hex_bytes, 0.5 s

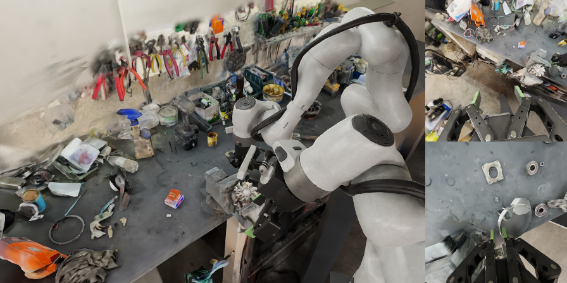R 142 929 935, 6 99 9, 94 -9 33, 23. L 100 599 442, -46 88 15, 29 -2 96, 88. Camera 997, 1 64 77, 100 -1 0

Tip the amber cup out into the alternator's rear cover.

AB76C7730865A787CB536800800800800800800000
